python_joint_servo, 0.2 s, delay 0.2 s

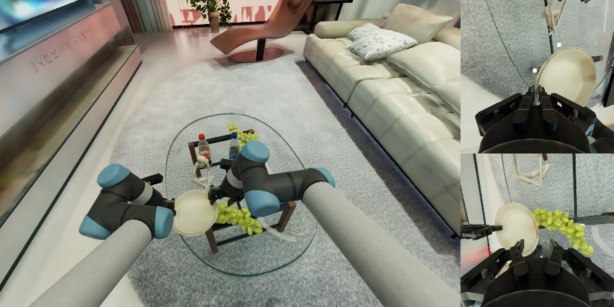R joints -175 -95 120 -116 -67 1, 401 15 211, -2 39 -92, 6 -92 -39, 58. L joints -192 -96 130 -129 -109 -13, 401 219 156, 1 -33 -94, 0 -94 33, 8. Camera 65 -13 850, 67 -3 -74, -7 -100 -3
right.servo_j([-3.062, -1.662, 2.098, -2.024, -1.166, 0.026])
right.gripper.move(0.058)
left.servo_j([-3.354, -1.674, 2.275, -2.258, -1.901, -0.224])
left.gripper.move(0.008)

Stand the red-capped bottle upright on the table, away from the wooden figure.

right.servo_j([-3.044, -1.569, 1.960, -2.010, -1.208, -0.005])
left.gripper.move(0.000)
